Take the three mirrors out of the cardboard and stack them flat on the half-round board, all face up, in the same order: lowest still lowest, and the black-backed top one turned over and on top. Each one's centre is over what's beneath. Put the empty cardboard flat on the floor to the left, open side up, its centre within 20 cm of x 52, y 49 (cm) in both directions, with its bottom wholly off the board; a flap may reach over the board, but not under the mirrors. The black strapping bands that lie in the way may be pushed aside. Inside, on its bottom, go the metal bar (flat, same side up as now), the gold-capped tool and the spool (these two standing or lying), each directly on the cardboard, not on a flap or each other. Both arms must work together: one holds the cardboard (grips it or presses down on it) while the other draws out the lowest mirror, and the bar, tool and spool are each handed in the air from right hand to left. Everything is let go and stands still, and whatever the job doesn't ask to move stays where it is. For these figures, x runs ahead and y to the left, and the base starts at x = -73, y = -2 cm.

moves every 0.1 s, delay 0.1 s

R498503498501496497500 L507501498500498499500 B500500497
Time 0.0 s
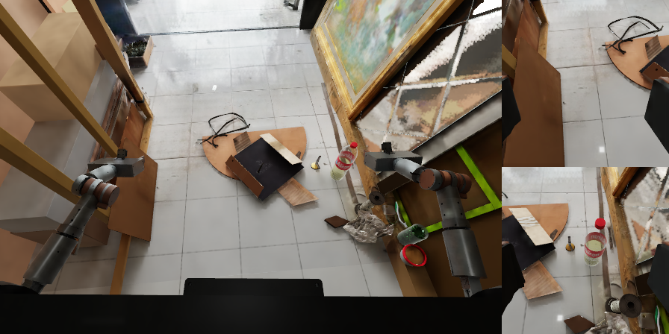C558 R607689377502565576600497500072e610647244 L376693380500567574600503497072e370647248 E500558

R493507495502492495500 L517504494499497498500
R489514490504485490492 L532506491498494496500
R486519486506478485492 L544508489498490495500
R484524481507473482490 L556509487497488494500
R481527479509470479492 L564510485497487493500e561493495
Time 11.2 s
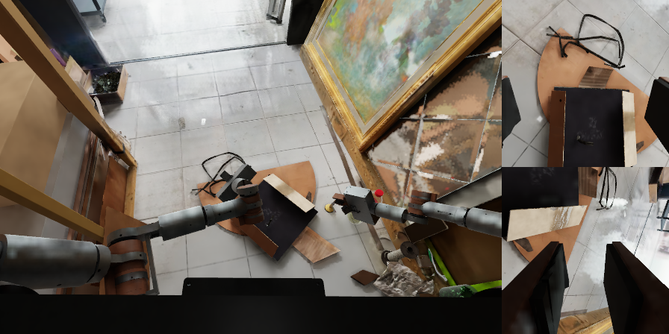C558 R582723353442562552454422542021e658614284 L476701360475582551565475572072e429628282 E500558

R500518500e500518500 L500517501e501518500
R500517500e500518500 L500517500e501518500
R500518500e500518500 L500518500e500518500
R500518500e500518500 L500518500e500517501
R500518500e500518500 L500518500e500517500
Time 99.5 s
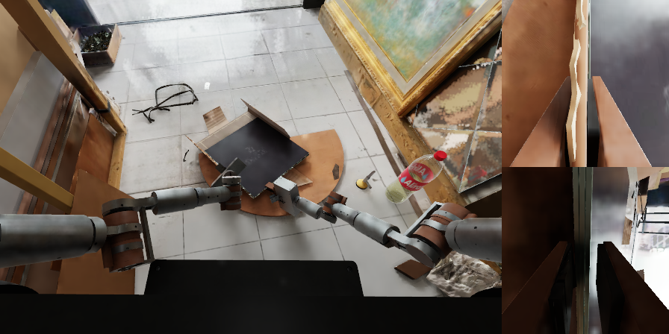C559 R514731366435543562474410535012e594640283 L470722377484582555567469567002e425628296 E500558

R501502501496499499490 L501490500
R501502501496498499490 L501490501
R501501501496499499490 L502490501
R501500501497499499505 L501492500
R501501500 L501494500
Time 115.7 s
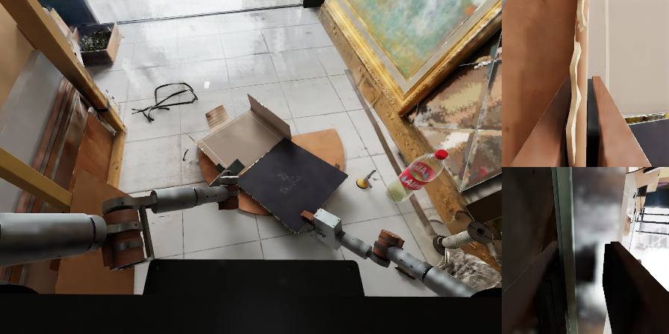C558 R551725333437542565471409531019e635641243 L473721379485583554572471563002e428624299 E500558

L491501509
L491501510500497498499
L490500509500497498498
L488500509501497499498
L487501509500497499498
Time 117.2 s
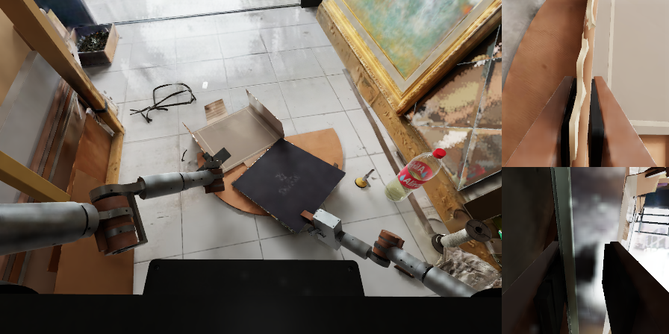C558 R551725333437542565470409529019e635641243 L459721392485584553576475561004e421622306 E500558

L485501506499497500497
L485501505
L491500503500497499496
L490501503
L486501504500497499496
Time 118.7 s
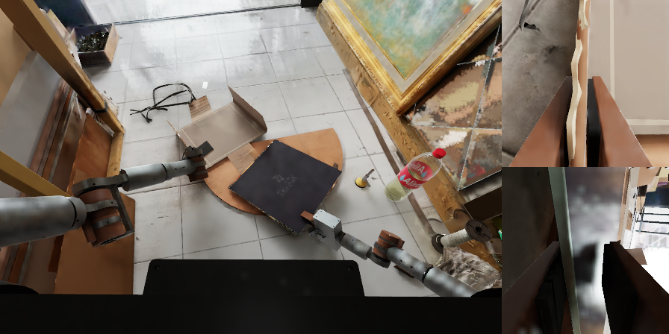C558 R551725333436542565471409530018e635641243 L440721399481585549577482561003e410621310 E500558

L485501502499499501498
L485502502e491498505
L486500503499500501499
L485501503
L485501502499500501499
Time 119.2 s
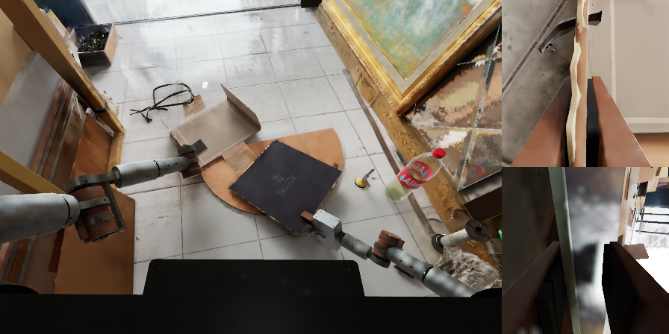C558 R551725333436542565471409530018e635641243 L433721401480586547578484561002e406621311 E500558

L484501501
L484501502499500501499
L485502502499501502499
L486501501
L486501501499500501499
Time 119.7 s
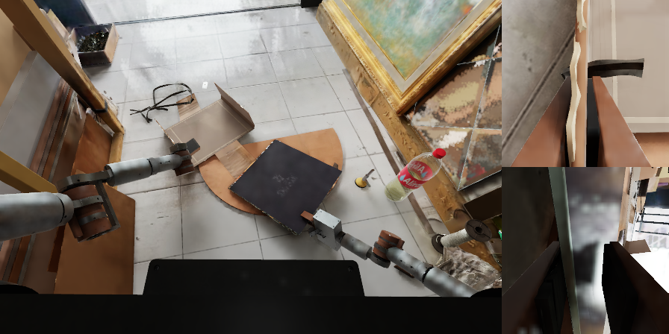C558 R551725333437542565470409530018e635641243 L425721402479586546578486561002e401621312 E500558

L485502501499501502499
L485502501
L485502501499500501499
L485501500498500501499
L485501500
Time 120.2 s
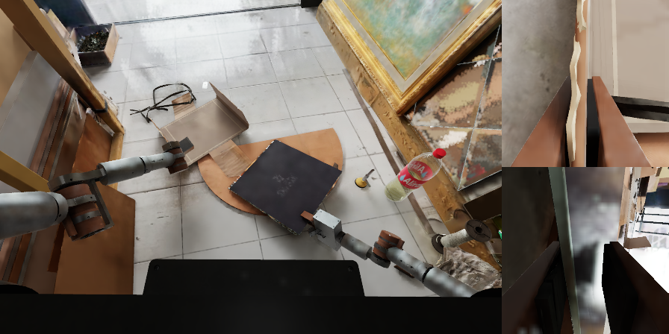C558 R551725333436542565470409530018e635641243 L418721403478586545579488561002e397621312 E500558

L485502501499501502499
L485502500
L487501500
L486501500499501502499
L485502500
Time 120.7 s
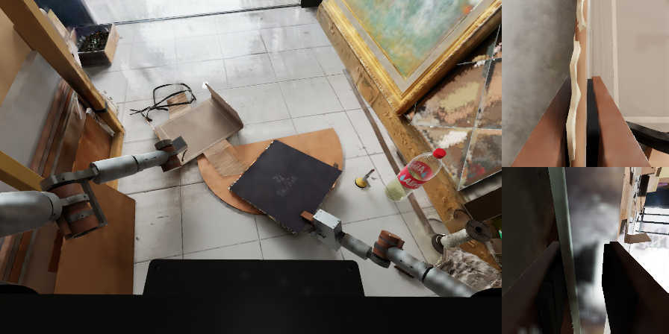C558 R551725333436542565470409530018e635641243 L411721404476586545579490560002e393621313 E500558

L485502500499501501499
L485501500498501501499
L487501500
L487501500499501502499
L486502499
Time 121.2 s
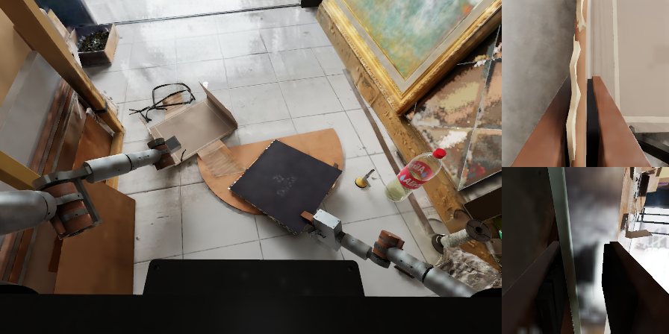C558 R551725333436542565470409530018e635641243 L404721405475587544580493560002e389620313 E500558

L486502500499501501499
L486502499
L490501499499501502499
L490502499
L491502500
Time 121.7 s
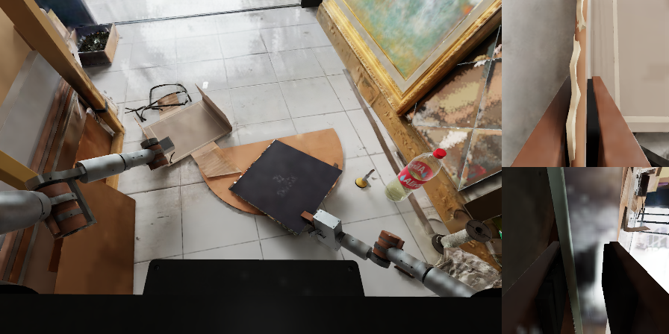C558 R551725333437542565471409530018e635641243 L396722405473586543581496559002e386620313 E500558

L491502499499501501499
L491501499
L492501499
L492502499
L495502499
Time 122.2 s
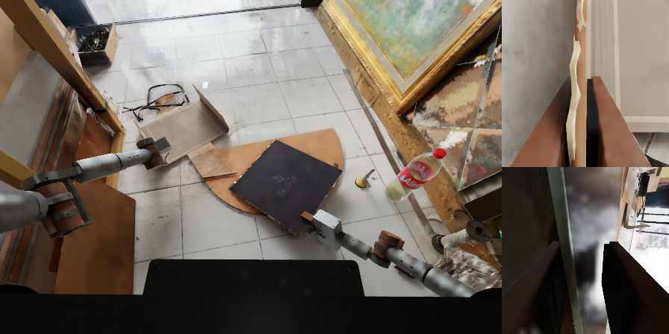C558 R551725333437542565471409530018e635641243 L392722405472586542581498558002e384620313 E500558

L496501499
L495501499499501501499
L494501499
L496501499
L496501500
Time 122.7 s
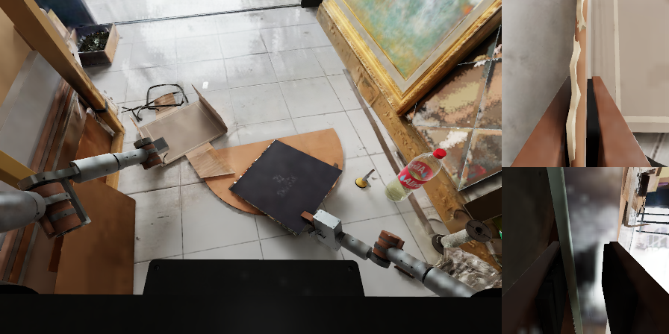C558 R551725333437542565471409530018e635641243 L390722405472586542582498557002e382620313 E500558

L496501500
L496501499
L497501499
L497501499
L497502499
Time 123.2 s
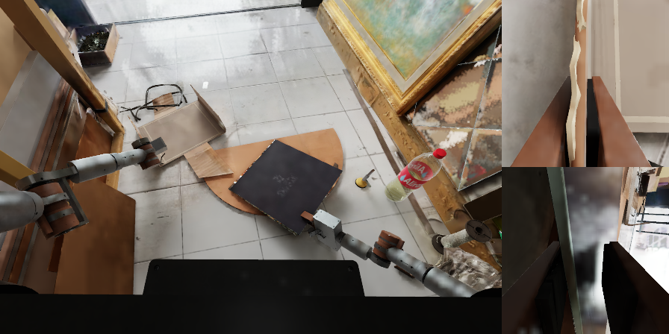C558 R551725333437542565471409530018e635641243 L388722405472586542582498557002e381620312 E500558

L497502499
L498501499
L498501499
L497501500
L497501500499500501499
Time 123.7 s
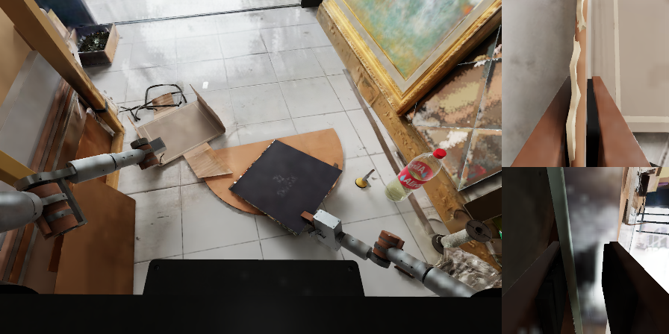C558 R551725333437542565471409530018e635641243 L387722405472586542582498557002e380620312 E500558

L498501499
L498501499
L497501499
L497501499
hold
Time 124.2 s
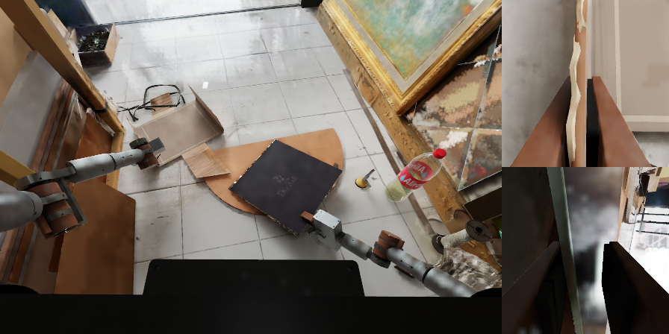C558 R551725333437542565471409530018e635641242 L385723405471586542582499558002e380619313 E500558

hold
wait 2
R499501498501501499490 L500501500
R498501496 L500502500
R496502493500502500490 L501503500
R494502492499504500490 L500504500
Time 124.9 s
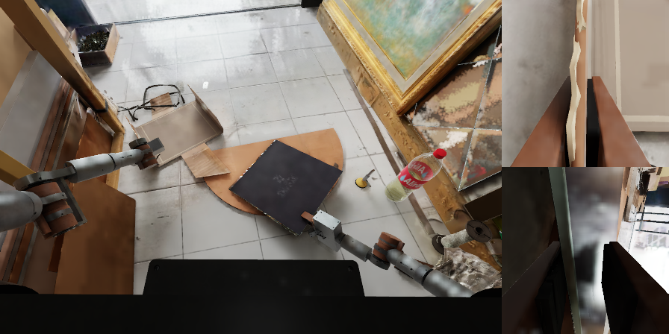C558 R551725332438542566470409529018e634641240 L385723405471586542582499557002e380619313 E500558

R494502490499504499490 L500504500
R494502490499504499490 L500504500
R495504491499503499490 L500504500
R497504494498502499490 L500503500
R498506497496501498514
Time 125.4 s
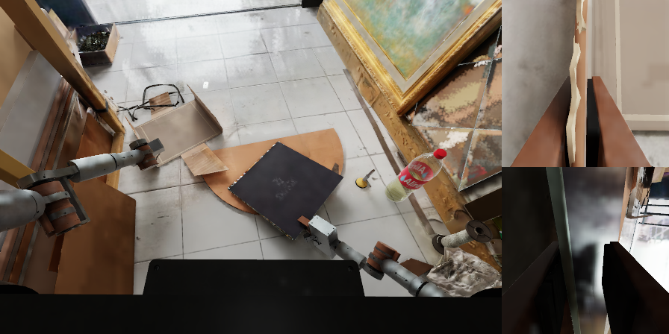C558 R548726328443544569470410532018e629642234 L384724405471586542582500558002e382619313 E500558

R499507500495501497500
R499506502496500495496
R498506502496499496491
R498506502496499496500
R499506503496500496500
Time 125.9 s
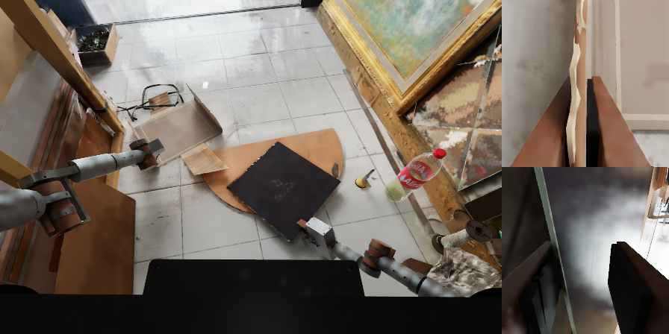C558 R548731326448555565464417542026e632641239 L384725405471586542582500558002e382619313 E500558

R498505503497499497506
R498504503497499497507
R498504503497500497505
R498504503498499497500
R500503501
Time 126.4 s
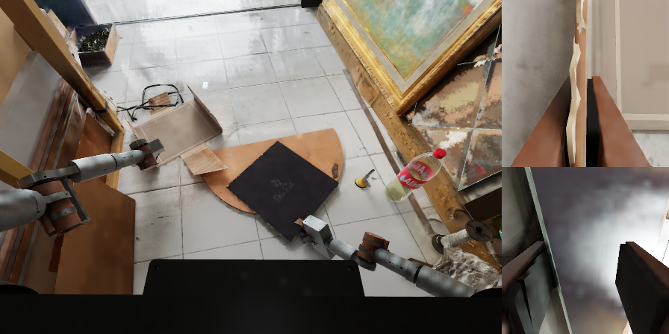C558 R547734327451563560460422548035e634640247 L384725405471586541581500558002e382619313 E500558

R502502499500500499500
R505501496
R507500494
R505501495
R505501495
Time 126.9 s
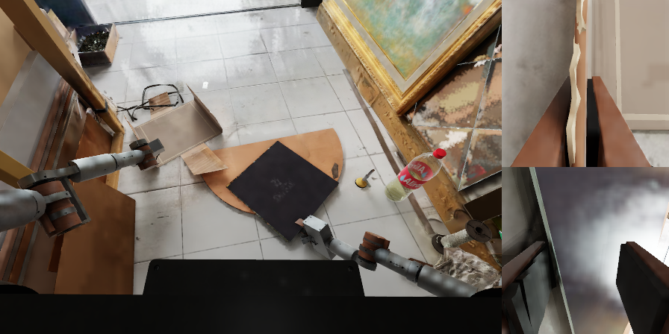C558 R548734326451563560460422549035e635640248 L384725405471586541582500558002e382619313 E500558

R505501495
R505501495
R504500496
R505501496
R505501496
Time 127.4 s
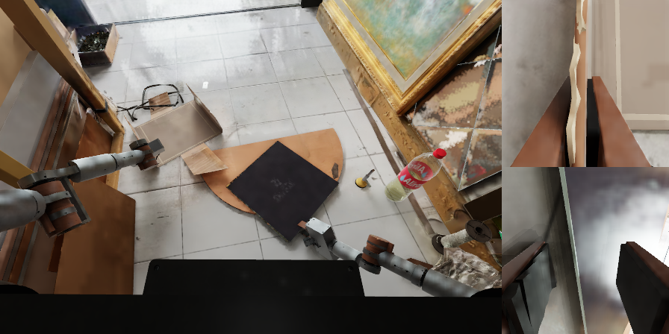C558 R550734324451563560460422549035e637640245 L384725405471586542582500558002e382619313 E500558

R504500496
R503500497
R503501497
R503501497
R503501498
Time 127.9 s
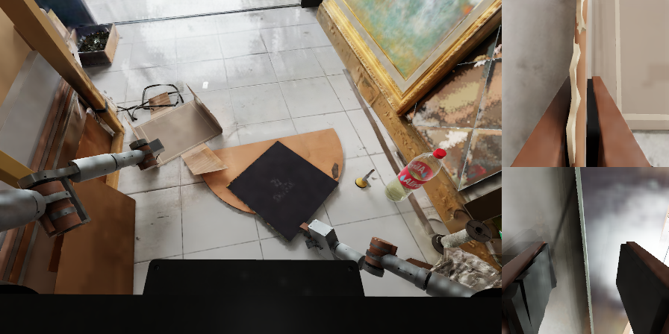C558 R552733322451563560460422549035e638639243 L384725405471586542582500558002e382619313 E500558

R503500498
R503500498
R502501498
hold
R501501499
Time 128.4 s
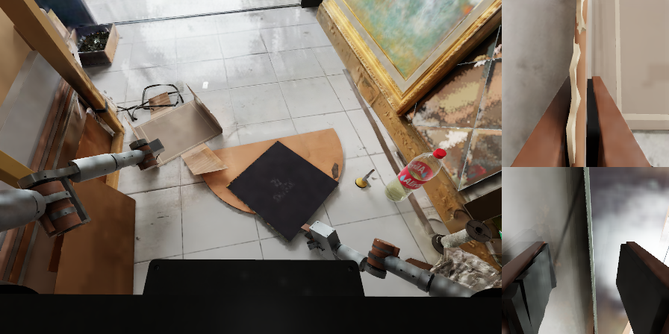C558 R553733321451563560460423549035e639639242 L384725405471586542582500558002e382619313 E500558

R502500499
R503500498
R502501498
R502501498
R502500498
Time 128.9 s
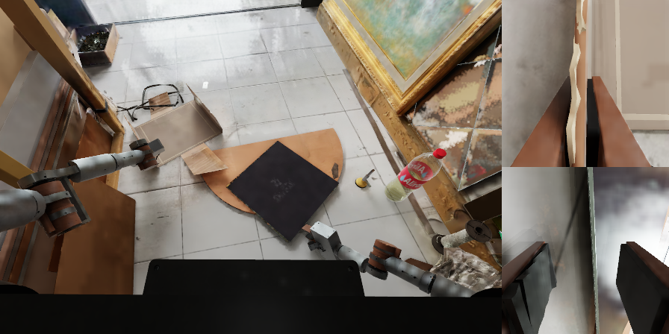C558 R554733320451563560460422549035e640639242 L384725405471586542582500558002e382619313 E500558

R502500498
R502501498
R502501499
hold
hold
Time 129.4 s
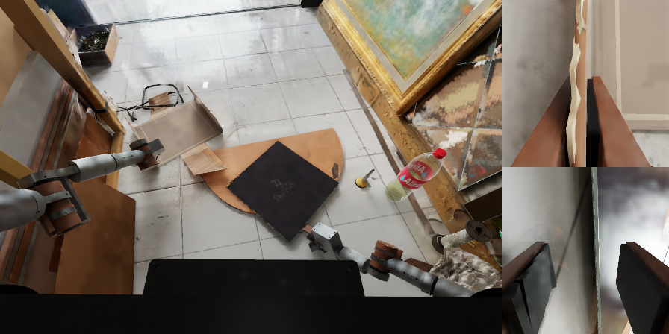C558 R555733319451563560460423549035e641638242 L384725405471586542582500558002e383619313 E500558

hold
R502497500 L501500501500501500514
R505494499499499499500 L502500501500501500506
R512492508497497497500 L504499502500500500516
R518491518497496496500 L506499504500500500519
R522491530496494495489 L507497504500500500527
R525493535494493494489 L507495503500500500522
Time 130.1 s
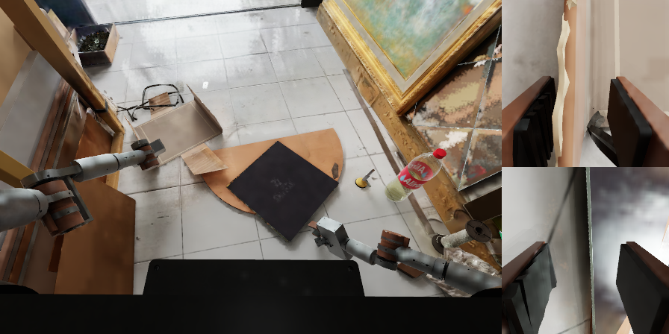C558 R560730323451568554455427551031e650632255 L385725405471586541581500558036e383619313 E500558

R523495538496493494489 L509488498500500500508
R519496537497494494492 L510481494
R508504528498497496500 L512476490
R496509521 L512472488
R494511511 L517469490
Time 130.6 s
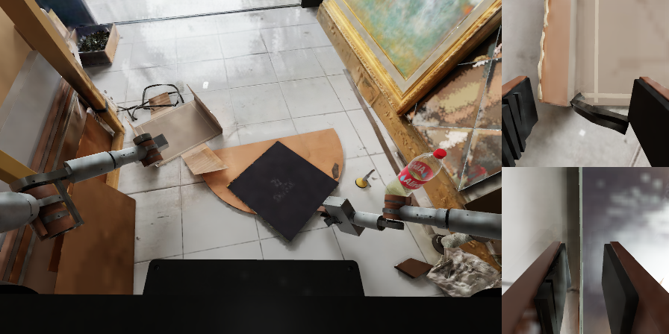C558 R569730339453576545444435552018e655619286 L392714403471586541581499558052e378620311 E500558

R493508506 L524465494
R497504502 L529463498
L534462502
L526471502
L519481502
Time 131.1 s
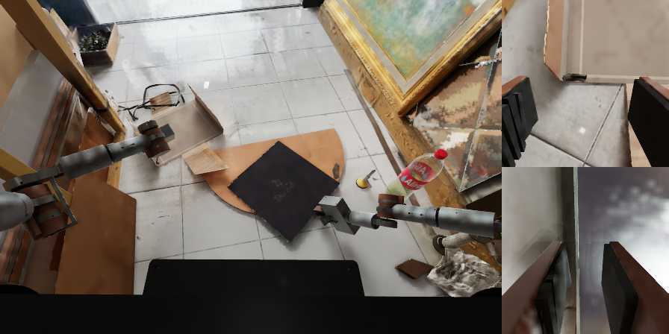C558 R568733341453576545444436552018e651620288 L405696400471586541581500558052e376619312 E500558

L509491501
L502498501
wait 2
R500502500
R500503500
R500502500
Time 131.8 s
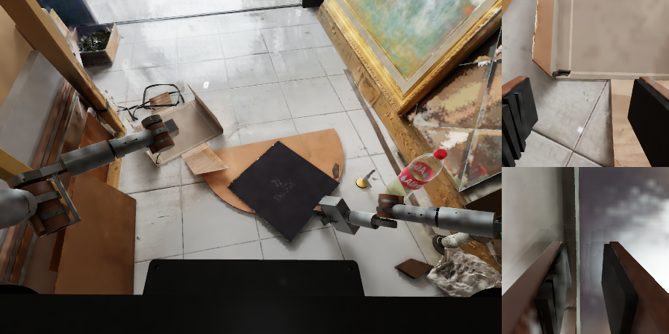C558 R568733341453576545444435552018e651620288 L409692400471586541581499558052e377618313 E500558

R500502500
R500503500
R500502500
R499502500
R499502501
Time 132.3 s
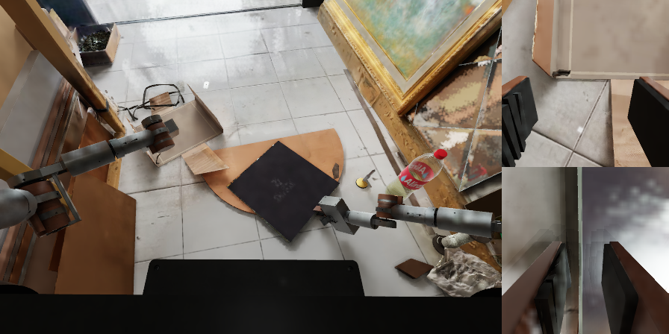C558 R568734341453576545444435552018e650620288 L409692400471586541581499558052e377618313 E500558

R499502501
R498502501
R498502501
R499502501
R499502501
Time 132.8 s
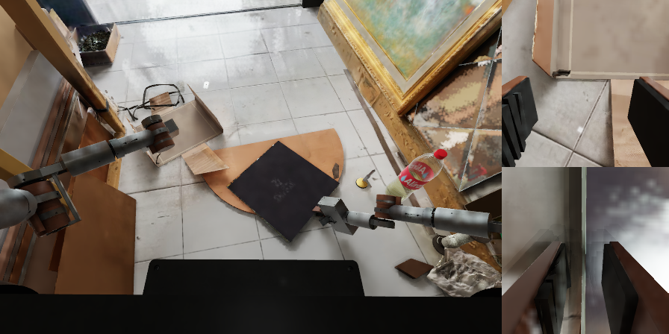C558 R567735341453576544444436552018e649621288 L409692400471586541581499558052e377618313 E500558

R499502501
R500500500
R500500500
hold
hold
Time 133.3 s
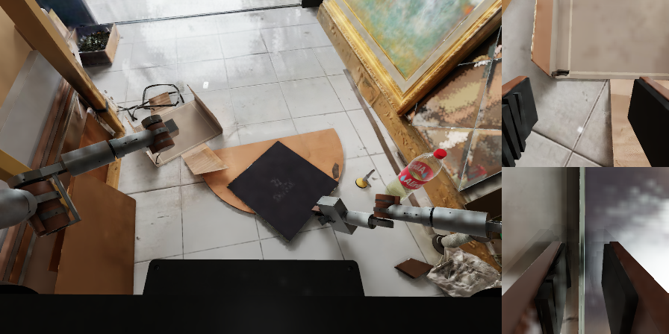C558 R566735342453576545445435552018e648621288 L409692400471586541581499558052e377618313 E500558

R501502499
R502503498
R502503498
R503504497
R506503495
R508502493
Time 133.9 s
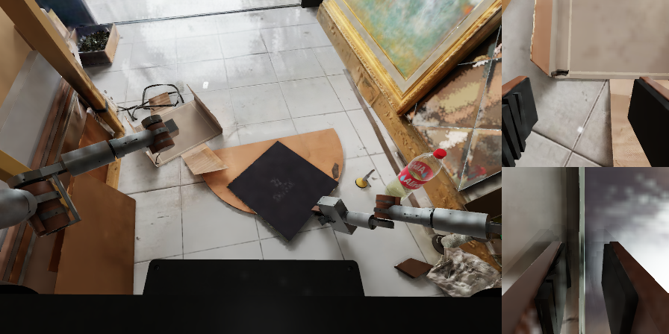C558 R566735342452575545446434552018e648622287 L409692400471586541581499558052e377618313 E500558

R508503492
R509502492
R509502492
R509502492
R508502493
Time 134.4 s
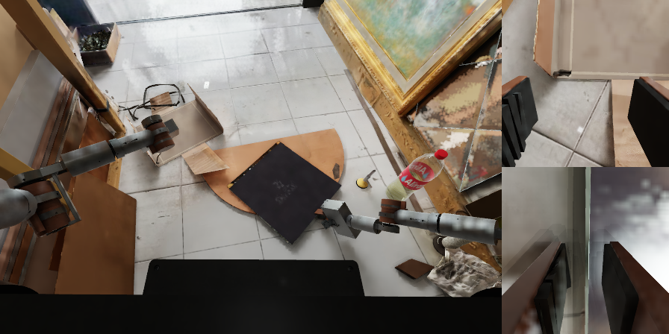C558 R569736338452575545446434552018e651622284 L409692400471586541581499558052e377618313 E500558

R507502494
R505502496
R503502498
R502502499
R501502499
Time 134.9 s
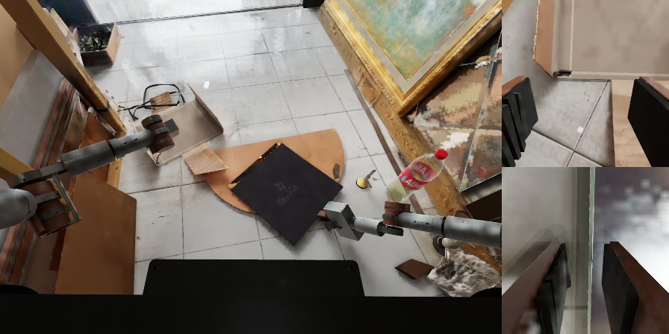C558 R571736336452575545446434552018e654622281 L409692400471586541581499558052e377618313 E500558

R502502499
R502502499
R501502499
R502502499
R501499499
R500496500
R501490499505500505500
R500485498510500510500
R500496497507501508500
R496504500505501507500
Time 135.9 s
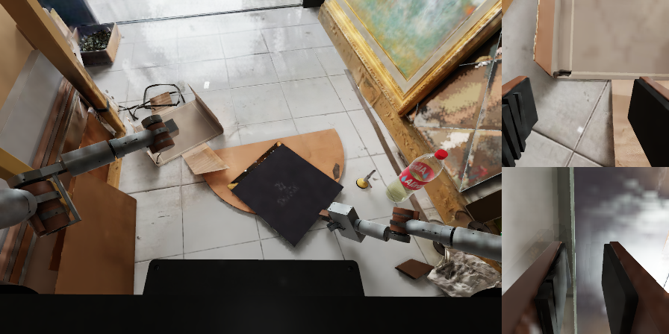C558 R573732335447567551451426546018e656625272 L409692400472586541582499558052e378618313 E500558

R494506503503500504500
R496508504
R497504503
R498501501
hold
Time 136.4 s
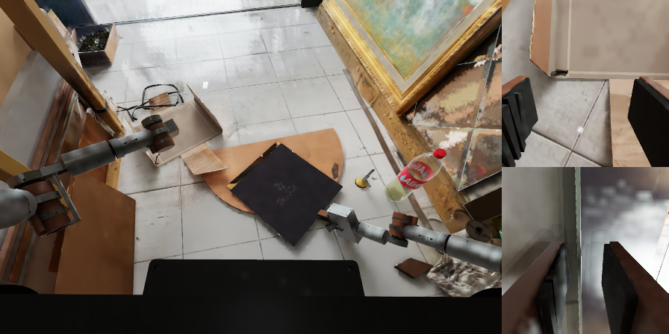C558 R571734337444563554454422543018e652629267 L409692400471586541581499558052e377618313 E500558

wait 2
R500500501
R499501501
R498501502
R498501502
R498501502
R498501501
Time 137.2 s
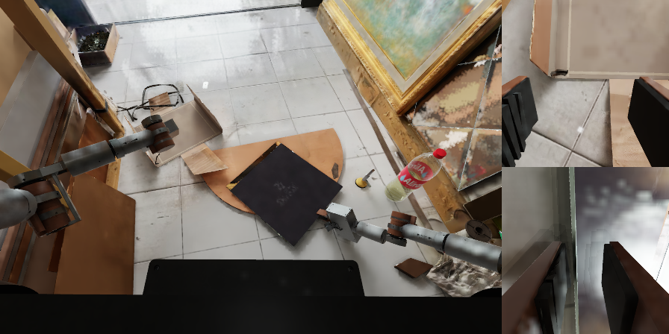C558 R570734338444563554454422543018e652629268 L409692400471586541581499558052e377618313 E500558

R499501501
R499501502
R498502502
R498502501
R499502501
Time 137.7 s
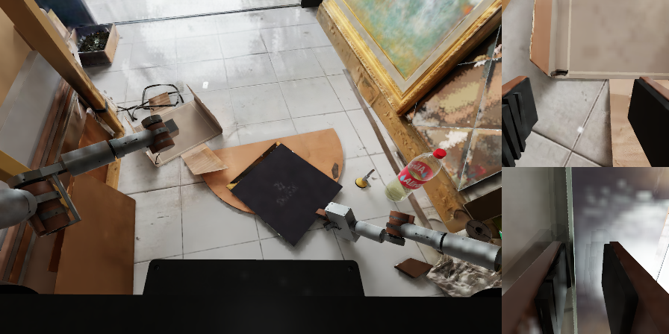C558 R569735338444563554454422543018e651629269 L409692400471586541581499558052e377618313 E500558

R499502502
R499502502
R498502501
R498502501
R499502502
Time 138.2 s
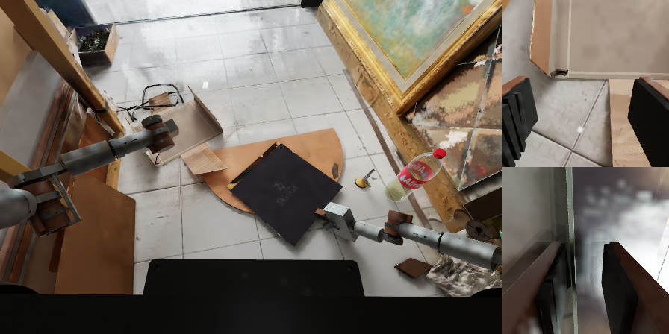C558 R569736339444563554454422543018e650630269 L409692400471586541581499558052e377618313 E500558

R499501502
R498501501
R498502501
R499502502
R500500500
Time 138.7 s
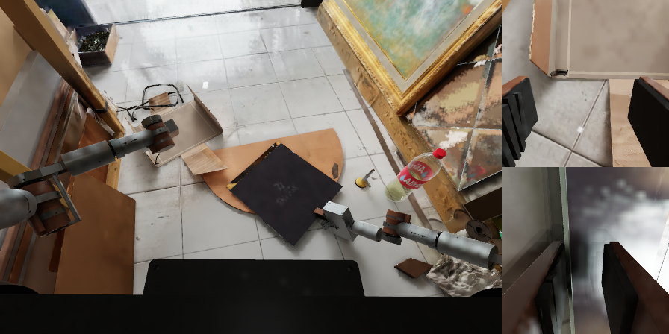C558 R567736340443562554455422543018e648630270 L409692400471586541581499558052e377618313 E500558

R500500500
hold
hold
R500501500500500500481
R500501500500500500481
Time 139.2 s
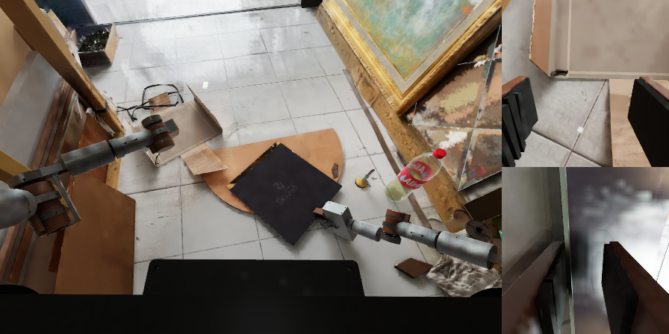C558 R567736340443562554455422543018e648630270 L409692400471586541581499558052e377618313 E500558

R500500501500500500482
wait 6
R500498499
R500496499
R499491500501500501490
R499486501
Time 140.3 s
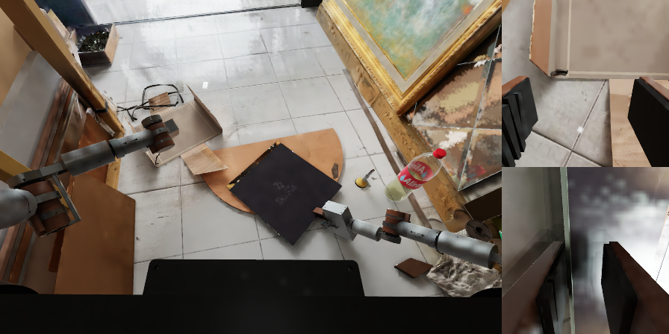C558 R567735340443562554455422543017e650630270 L409692400471586541581499558052e377618313 E500558

R499476501501500502490
R497465502502500503490
R496457504503500503485
R493452507503500503486
R490451510503500503488
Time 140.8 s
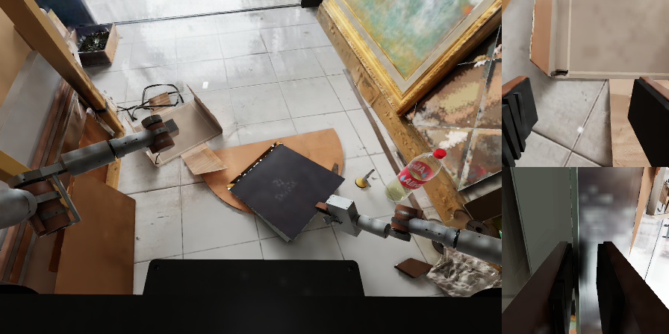C558 R565717341441558556458419540011e658624269 L409692400471586541581499558052e377618313 E500558

R488451512503500503490
R486452514501499501491
R483452516500499500493
R480454521497500496494
R478456522494500492495
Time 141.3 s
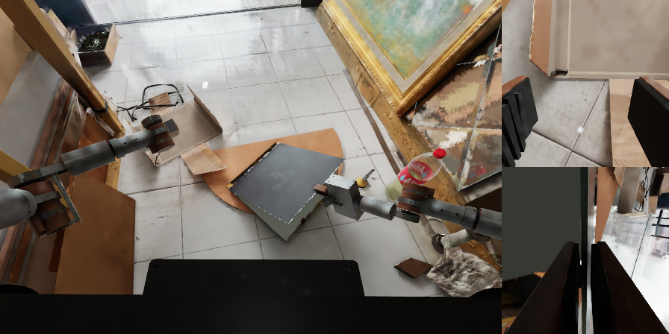C558 R558692348441557556459418540005e664614280 L409692400471586541581499558052e377618313 E500558

R475457523492499491495
R472456527490499489495
R469458529490499489495
R468460531491499489495
R466464531491500489495
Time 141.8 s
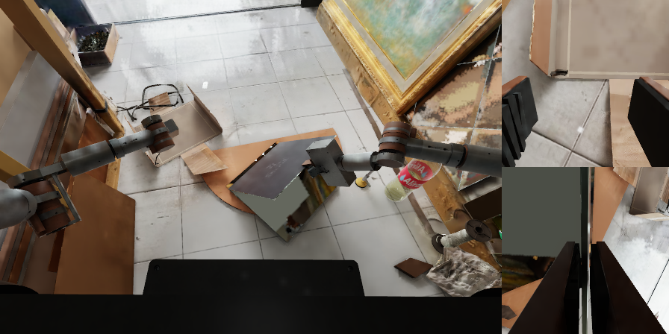C558 R545671361455578543444438554004e651597310 L409692400471586541581499558052e377618313 E500558

R464466532490500489495e441483536
R464470530490499490495e439485529
R466474528491499490495
R475475520494500493496
R483476511496500496496
